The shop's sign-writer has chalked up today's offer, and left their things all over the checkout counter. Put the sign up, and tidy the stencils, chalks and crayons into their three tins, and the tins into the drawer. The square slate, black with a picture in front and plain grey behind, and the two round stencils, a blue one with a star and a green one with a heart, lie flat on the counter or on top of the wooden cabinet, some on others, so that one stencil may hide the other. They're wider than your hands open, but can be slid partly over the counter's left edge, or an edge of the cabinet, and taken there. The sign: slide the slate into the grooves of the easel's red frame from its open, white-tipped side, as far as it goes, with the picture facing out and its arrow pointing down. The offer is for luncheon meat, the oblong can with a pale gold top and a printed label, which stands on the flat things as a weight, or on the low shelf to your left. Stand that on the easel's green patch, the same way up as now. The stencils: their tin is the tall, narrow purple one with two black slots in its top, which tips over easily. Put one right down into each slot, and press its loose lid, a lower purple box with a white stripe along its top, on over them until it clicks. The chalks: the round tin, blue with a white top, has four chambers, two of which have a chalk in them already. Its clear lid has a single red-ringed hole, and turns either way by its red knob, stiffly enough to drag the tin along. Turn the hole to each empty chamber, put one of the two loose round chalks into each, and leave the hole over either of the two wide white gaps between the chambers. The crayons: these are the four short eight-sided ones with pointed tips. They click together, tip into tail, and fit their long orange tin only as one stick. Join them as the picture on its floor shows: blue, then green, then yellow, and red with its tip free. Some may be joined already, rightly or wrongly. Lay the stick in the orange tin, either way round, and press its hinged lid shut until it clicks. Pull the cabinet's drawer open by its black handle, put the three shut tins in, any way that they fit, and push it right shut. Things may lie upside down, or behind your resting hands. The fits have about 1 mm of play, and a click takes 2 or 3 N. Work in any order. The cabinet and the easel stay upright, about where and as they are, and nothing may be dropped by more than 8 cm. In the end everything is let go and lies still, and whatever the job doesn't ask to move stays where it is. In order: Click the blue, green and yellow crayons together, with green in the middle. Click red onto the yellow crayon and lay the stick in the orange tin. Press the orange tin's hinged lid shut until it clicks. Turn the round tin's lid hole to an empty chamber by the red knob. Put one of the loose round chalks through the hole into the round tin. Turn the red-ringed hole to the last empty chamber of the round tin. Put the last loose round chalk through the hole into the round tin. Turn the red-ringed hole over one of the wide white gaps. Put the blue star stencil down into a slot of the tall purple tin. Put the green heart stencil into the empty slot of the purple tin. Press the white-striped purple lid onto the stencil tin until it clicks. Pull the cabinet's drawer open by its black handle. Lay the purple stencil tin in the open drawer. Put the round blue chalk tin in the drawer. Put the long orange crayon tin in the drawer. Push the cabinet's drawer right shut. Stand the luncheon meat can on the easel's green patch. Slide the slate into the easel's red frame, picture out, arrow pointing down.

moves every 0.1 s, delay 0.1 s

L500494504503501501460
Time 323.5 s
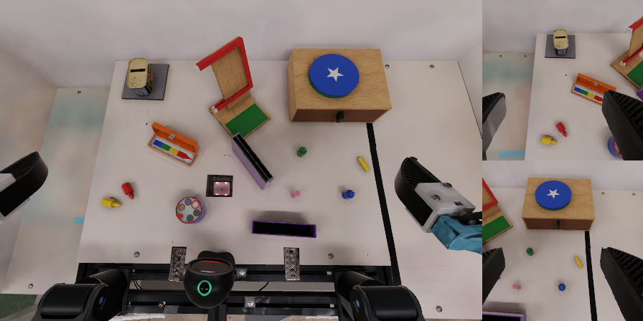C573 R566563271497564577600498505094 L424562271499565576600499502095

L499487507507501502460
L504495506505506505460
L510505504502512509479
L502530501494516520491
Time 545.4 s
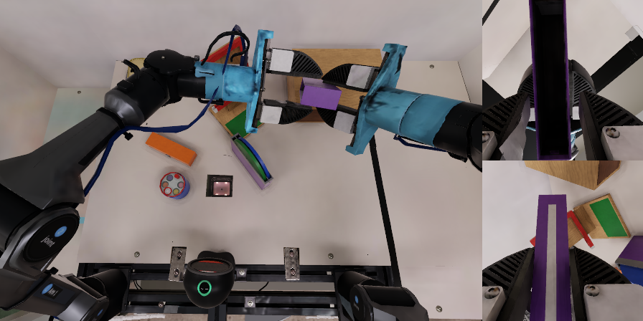C573 R539586314454560565489569428030 L533581309598518501512430570047

hold
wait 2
L487501500
L475500500
L467498499
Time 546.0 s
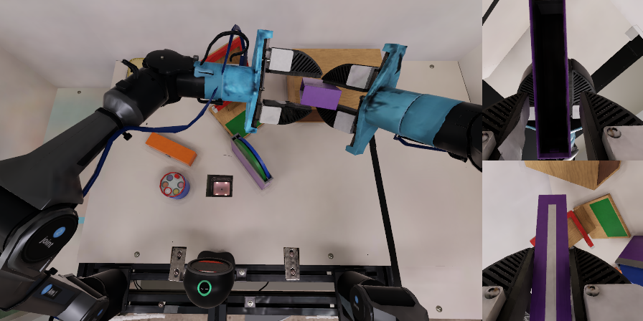C573 R539586314454560565489569428030 L532580309598518501512430570048

L465498499
L477500497
L489504495
L497506494500502503500
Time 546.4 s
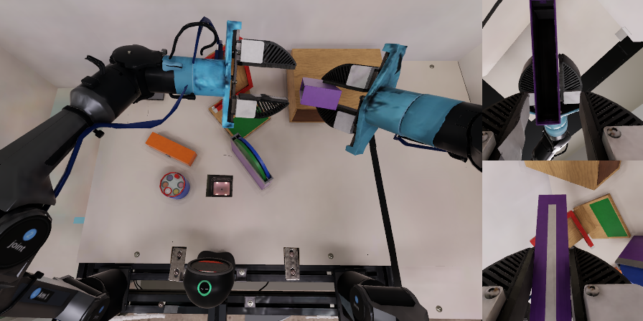C573 R539586314454560565489569428030 L521578311599516503509430571048

L500507493499503503500
L500507493499502502500
L501506494
L501504495
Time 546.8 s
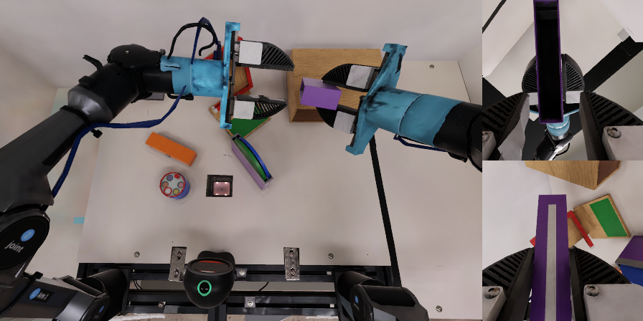C573 R539586314454560565489569428030 L521579310598517502510430571048

L501503496
L501502497
L501501498
hold
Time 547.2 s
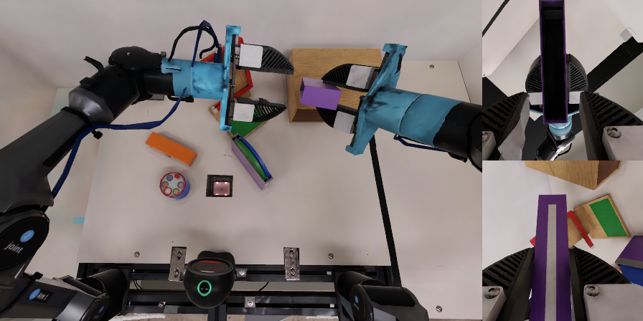C573 R539586314454560565489569428030 L521579309598518501511431571048

hold
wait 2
R494499495505493491490 L488503492511502507540
R487498490510485482490 L476506484522504513540
R479496486516477472490 L463508476534506520531
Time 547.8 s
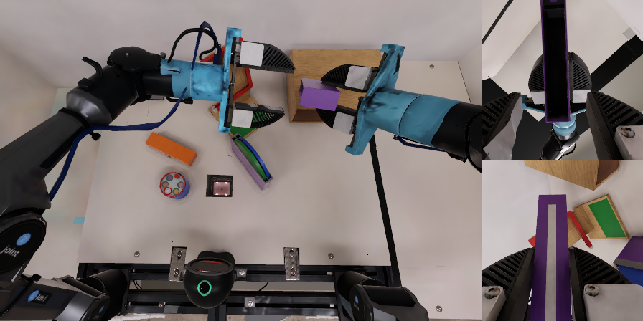C573 R537587313454562564498571430030 L520580306597524500518425564081

R476494484520472466490 L454509473541507523512
R474493483523470464490 L450511473544507525500
R475493484524468464490 L449512474546507526500
R475493484525468465490 L449512475546507526500
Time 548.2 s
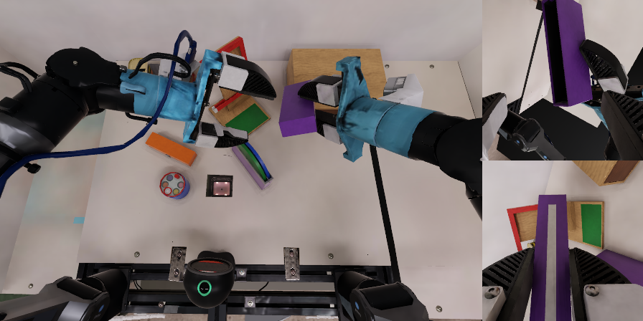C573 R527586306455565562546576454030 L505581294588547506545413522092

R475494484526468466490 L449512476546507526500
R474494484527467466490 L449512477546506526500
R475494485527467467490 L449512477546507526500
R474495485528467467490 L450512476547507526500
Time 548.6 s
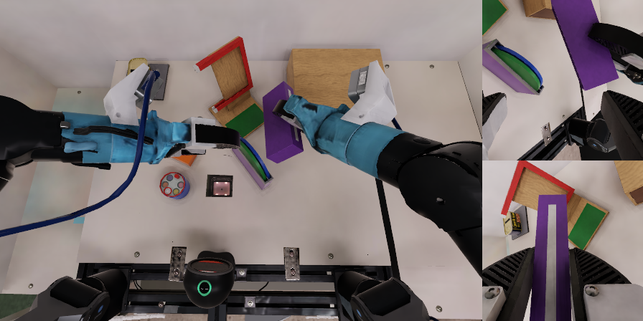C573 R518587299455565562581559497030 L488584282573564525568432475092

R474496484528466468490 L450512476547507526500
R475498485527468470490 L453513477545507524500
R476500486526469472490 L455513480542507523500
R480505489521474477490 L464516485535505519500
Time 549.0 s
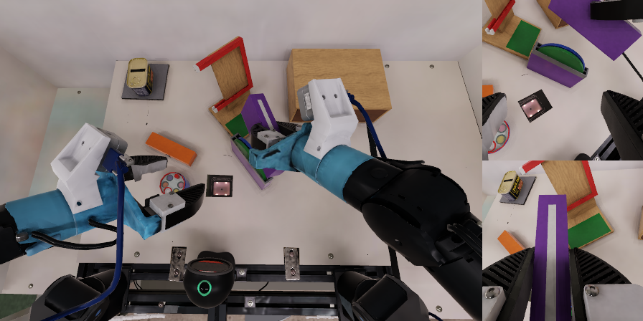C573 R509589292454564561588524541030 L473589270558565549577474442092

R483509492516478480490 L471518490529504515500
R489506497510487488490 L483510498518501508500
R494502500506493494490 L492501504510499502500
R497499502504497498490 L499493507505498498500
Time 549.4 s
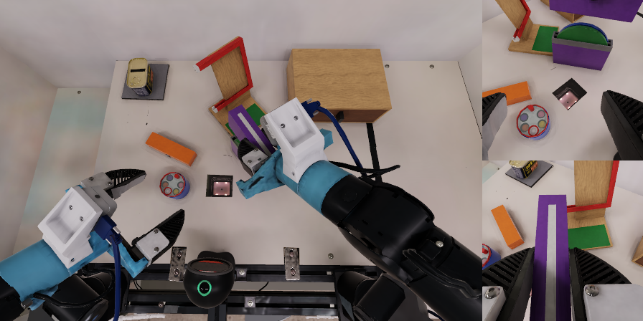C573 R506592289453564561581505558030 L466594265552560561575501434092

R498497502503498499490 L501493507503498497500
R498497502 L501494506502498498500
R498496502 L501494506502498498500
R498497502 L501495505502498498500
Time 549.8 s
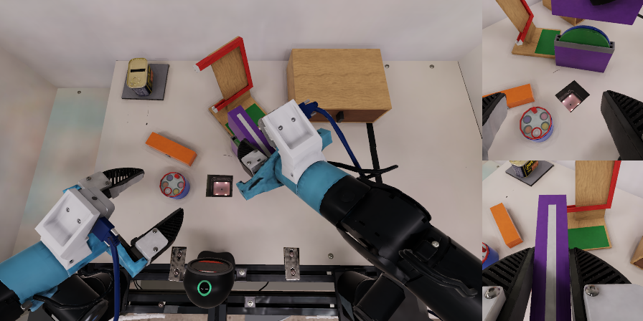C573 R506592290453564561581504559030 L466594266552559562576501435092

R498497501 L501496504
R499498501 L500498502
hold
hold
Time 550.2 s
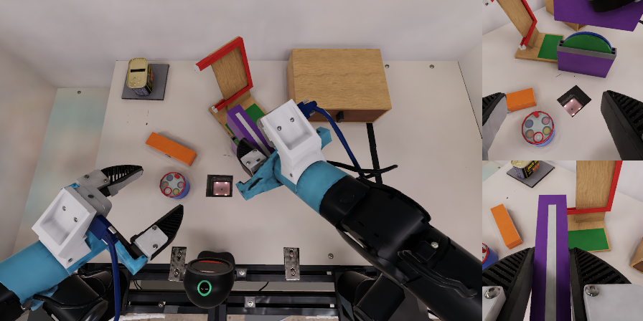C573 R505592290453563561580502560030 L466592267552557564577501436092

hold
R498506501
R497513501499499500490
R497519501
R499523499
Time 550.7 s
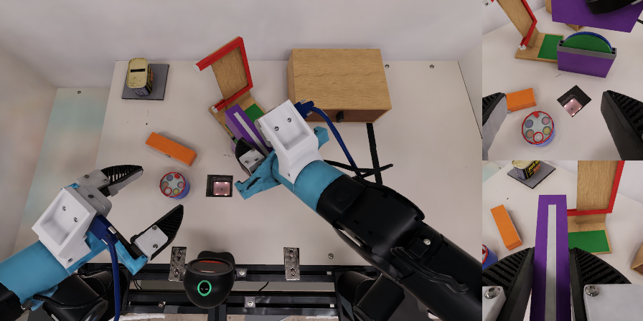C573 R504594290452563561579502561030 L466592267552557564577501436092

R500524498
R500523499
R501523500
R501523500
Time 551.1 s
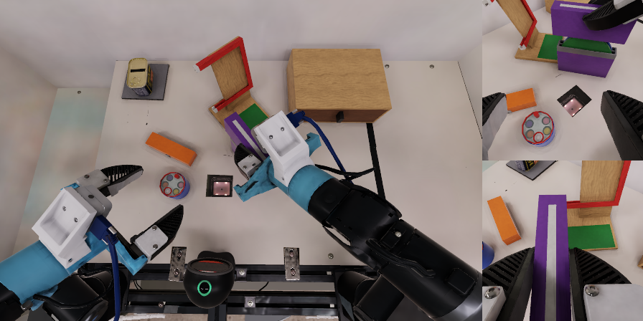C573 R504600290452563560579502561030 L466592267552557564577501436092

R501516499
R501509499
R502503499
R502502499
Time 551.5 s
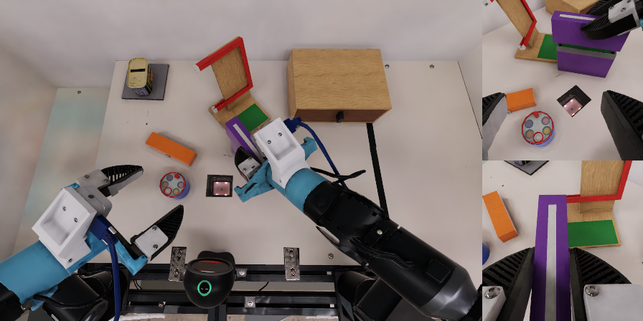C573 R504604290452563561579502561030 L466592267552557564577501436092

R502503499
R502503499
hold
hold
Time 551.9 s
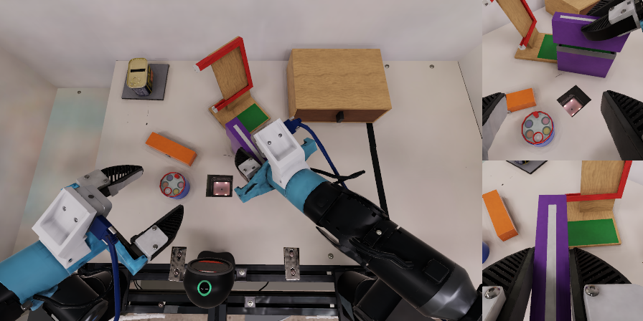C573 R504605290452564560579502561030 L466592267552557564577501436092

hold
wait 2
R500502500
R500504500
R501506501
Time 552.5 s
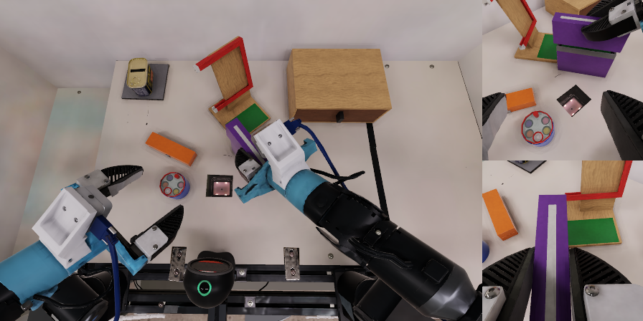C573 R504606290452564560579503561030 L466593267552557563577501436092

R502508501
R502506502
R502504502
R501502502
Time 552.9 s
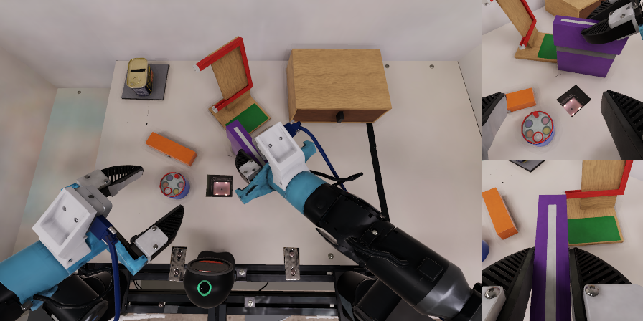C573 R504607290451563560579503561030 L466593267552557563577501436092

R501502501
R501502501
R501502501
R501502501
hold
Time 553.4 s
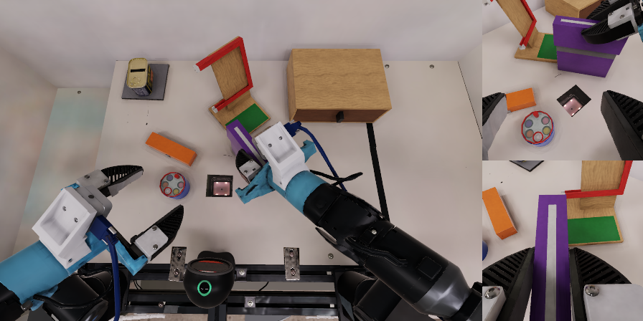C573 R504607290452563560579503561030 L466593267552557563577501436092

hold
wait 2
R500502500
R500504500
R500506500
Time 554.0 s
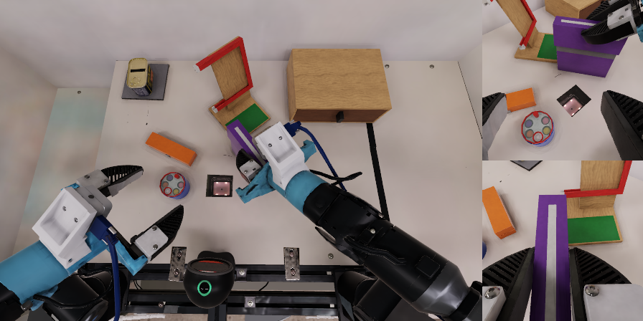C573 R504608290452564560579503561030 L466593267552557563577501436092

R500507501
R500504501
R500502500
hold
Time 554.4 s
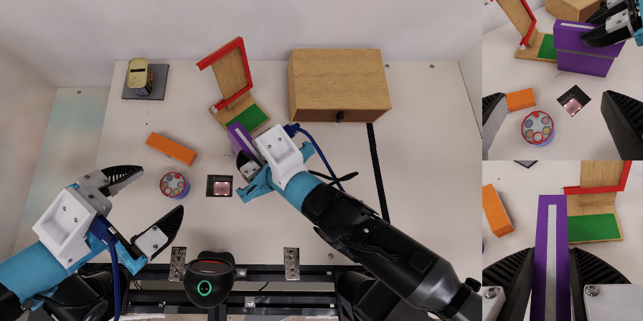C573 R505610290452564560579503561030 L466593267552557563577501436092

hold
R500504500
R500508500
R501511499500500498490
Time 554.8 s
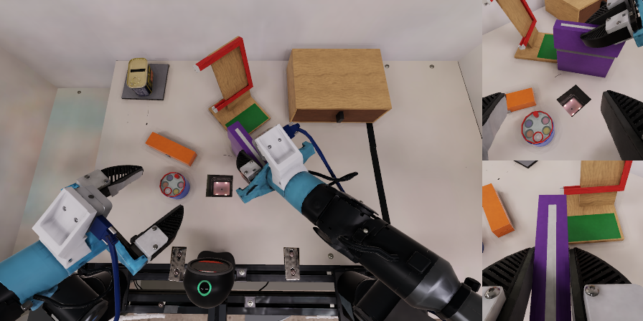C573 R505610290452563560579503561030 L466593267552557563577501436092

R502511499499501498490
R504513498498501497490
R506516496497501496490
R508518495496501495490
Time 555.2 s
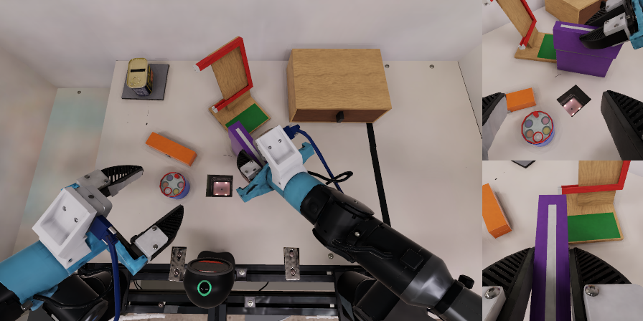C573 R505612291452563561580502560030 L466593267552557563577501436092

R509519495495502494490
R509518495495501494490
R509518495496501495490
R509518495496501494490
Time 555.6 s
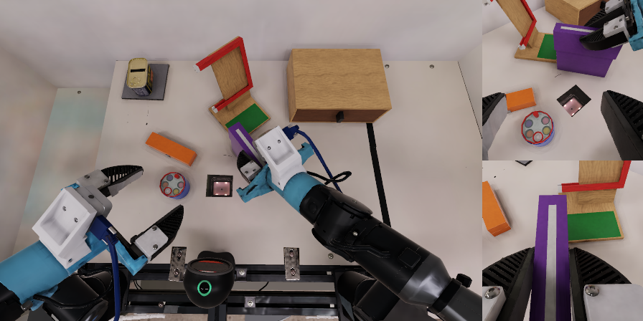C573 R505612291452563561580502560030 L466593267552557563577501436092

R509518494496502495490
R508517494496502495490
R509517495495502495490
R509517495495502495490
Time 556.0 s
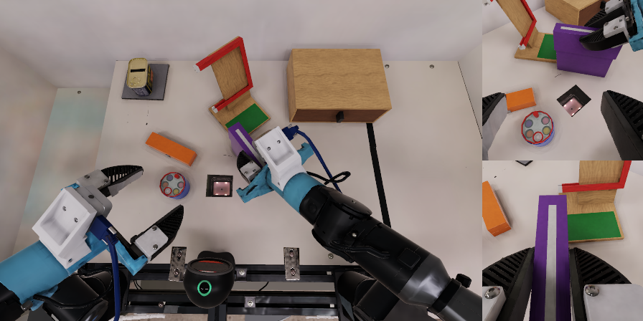C573 R505612291452563561580502560030 L466593267552557563577501436092

R509517495496502495490
R509517495496502495490
R510517496496502495490
R510517496496502495490
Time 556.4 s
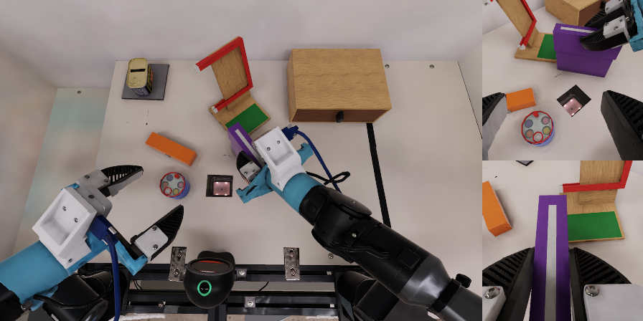C573 R505612291452563561580502560030 L466593267552557563577501436092

R509517496496502495490
R504508497498501498490
R499499500500500500490
R499500500
hold
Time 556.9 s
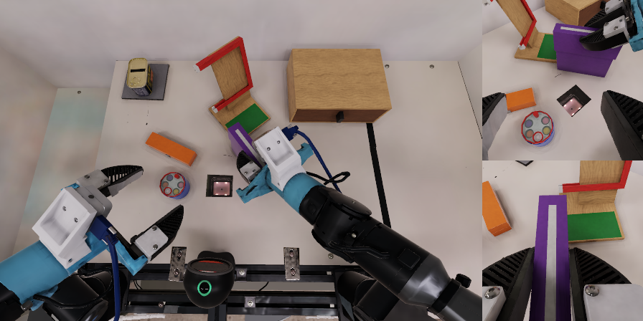C573 R505612291452563561580502560030 L466593267552557563577501436092

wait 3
R500501500500500500523
R500501500500500500523
R500500500500500500516
R500497500
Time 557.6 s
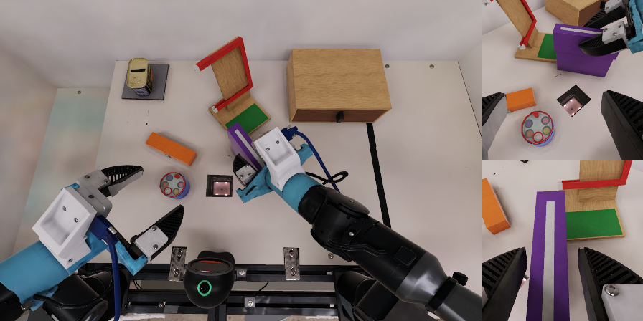C573 R505614291453564561580502560051 L466593267552557563577501436092

R500497500
R500497500
R499497500
R503487496
R506477492502500501500
R509472488
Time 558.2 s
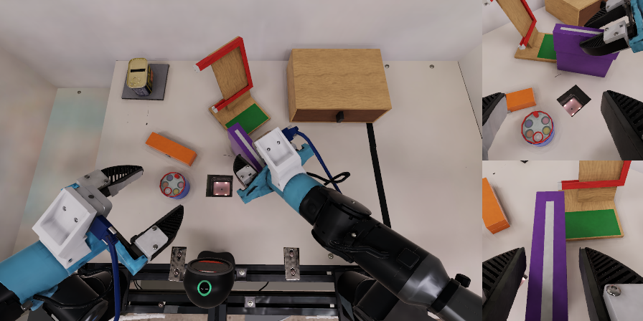C573 R506611289453564561580501560051 L466593267552557563577501436092

R508470487
R504478492
R500485496
R498491500
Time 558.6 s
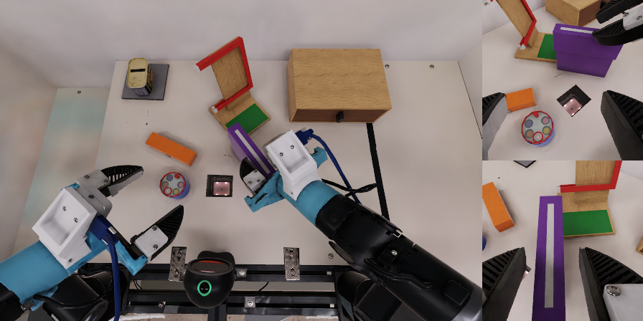C573 R509606286453564561580501560051 L466593267552557563577501436092

R497493501
R497492501
R497492501
R497494501
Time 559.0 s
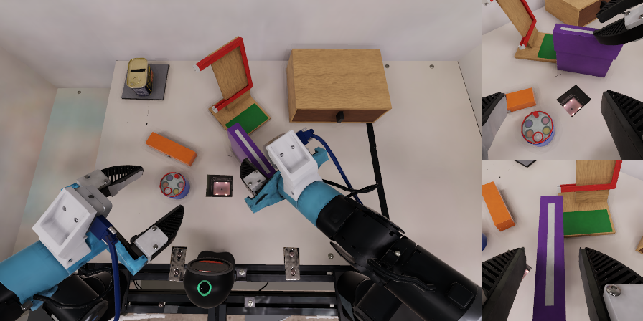C573 R509605286453564561580501560051 L466593267552557563577501436092

R498496501
R499498500
hold
hold
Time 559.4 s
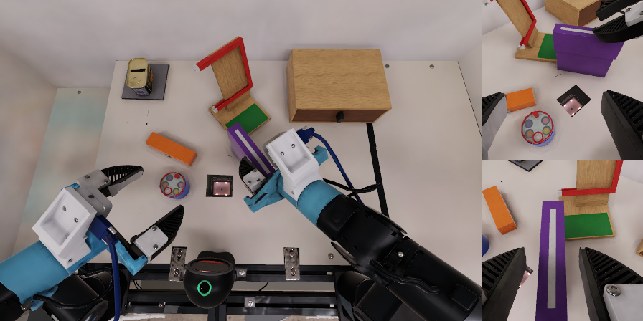C573 R508604286452563561580502560051 L466593267552557563577501436092

hold
hold
R514494507498505499485
R529488515496509498485
R551494525493516497491
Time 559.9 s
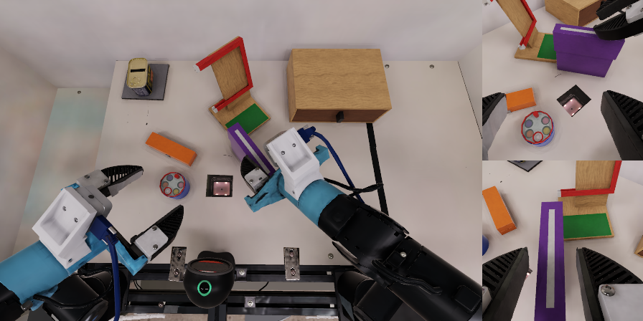C573 R511602288455564562582502557038 L466593267552557563577501436092

R566504531491520497500
R573516533489523496500
R574522534489523496500
R573529534489522496500
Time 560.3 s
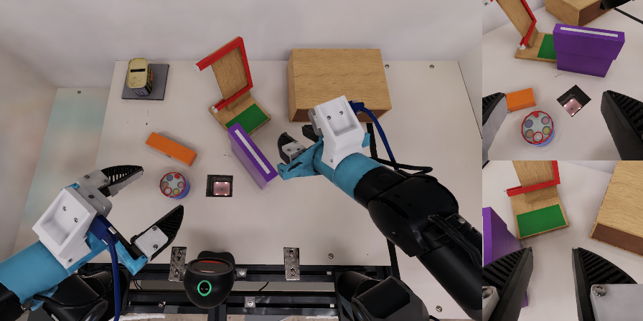C573 R533603300473571565594503535037 L466593267552557563577501436092

R572532534489522496500
R566534531490520497500
R561535529491519497500
R548535522493515497500
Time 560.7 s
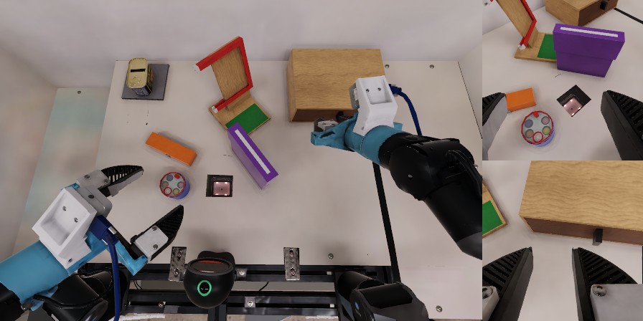C573 R553612310489578562599503514037 L466593267552557563577501436092

R537534519495511498500
R522523512498507499500
R512512507500504499500
R505505504
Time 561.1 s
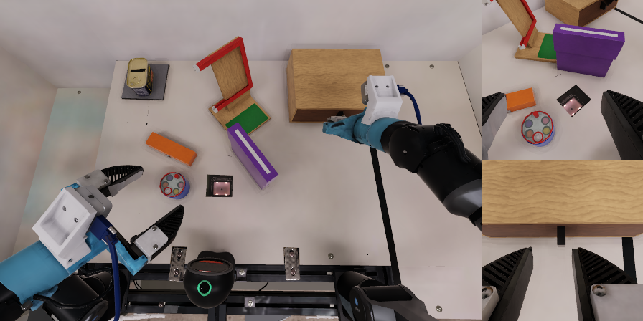C573 R563621315497582558600501503037 L466593267552557563577501436092

R504504502
R503505501
R503505500
R502505500
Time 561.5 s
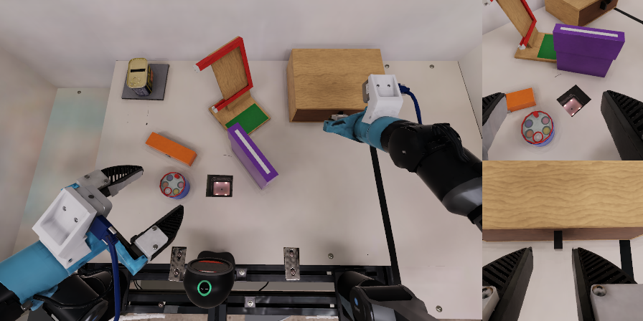C573 R564621316498581559600501502037 L466593267552557563577501436092

R502504499
R501503498
R501502498
R501502498
